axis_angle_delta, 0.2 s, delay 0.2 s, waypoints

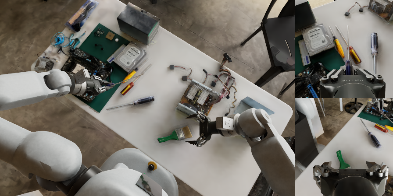R 334 -15 152, -34 54 -77, 85 53 0, 95. L 316 385 80, 50 -30 -81, -52 -85 -1, 18. Camera 139 45 1148, 21 15 -97, 58 -81 0

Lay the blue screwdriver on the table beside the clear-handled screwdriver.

right position: 0.0 0.0 0.0; gripper: 9.5
left position: -2.3 -6.5 -0.2; rotation: -0.12 -0.03 -0.99 4.0; gripper: 0.0
